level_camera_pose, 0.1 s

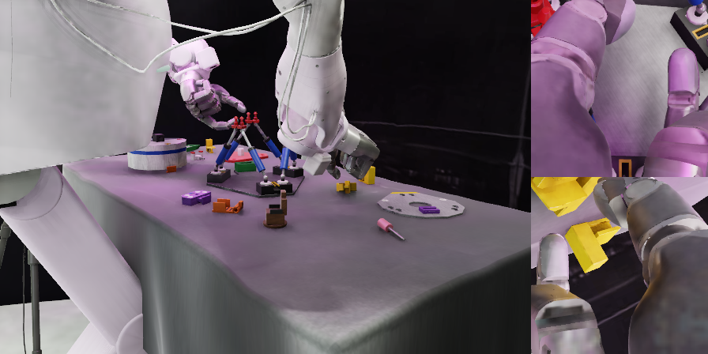R 179 221 1005, 3 85 53, -100 3 1, 29, tips -50 -78 196, -47 -113 195, -27 -78 95, -8 -80 90, 11 -87 79. L -65 100 1127, 91 21 -36, -42 54 -73, 30, tips -51 75 194, -49 115 194, -30 81 94, -8 84 90, 10 90 79. Camera 267, 0 22 98, 100 0 0
R545555501503585553400503501029t500500500i500500500m500500500r500500500l500500500 L484525532591521464458554427030t500500500i500500500m500500500r500500500l500500500

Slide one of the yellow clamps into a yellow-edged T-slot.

R545556501503585553400503500040t499502501i499497501 L484525532591521464458554427032i500499500
